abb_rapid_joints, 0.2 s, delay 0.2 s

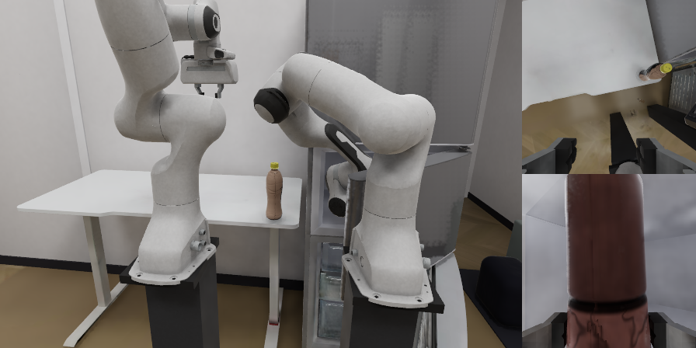R joints 60 68 -44 -129 -115 126 69, 526 -336 525, 81 -59 -3, 59 81 1, 62. L joints 0 -33 3 -145 2 112 59, 374 270 885, 0 0 -100, -21 -98 0, 50. Camera -703 -60 937, 95 14 -28, 14 -99 0
T_ROB_R: MoveAbsJ [60.3,68.1,-43.8,-129.3,-115.3,126.4,69.2], vmax, fine, tool0;
T_ROB_R: g_MoveTo 61.5;
T_ROB_L: MoveAbsJ [-0.4,-32.7,3.1,-144.7,1.7,112.0,58.9], vmax, fine, tool0;
T_ROB_L: g_MoveTo 50.1;

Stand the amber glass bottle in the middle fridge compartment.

T_ROB_R: MoveAbsJ [55.0,74.8,-43.9,-122.7,-121.1,126.4,74.4], vmax, fine, tool0;
T_ROB_R: g_MoveTo 20.5;
T_ROB_L: MoveAbsJ [-0.2,-32.9,3.2,-144.7,1.8,111.9,59.1], vmax, fine, tool0;
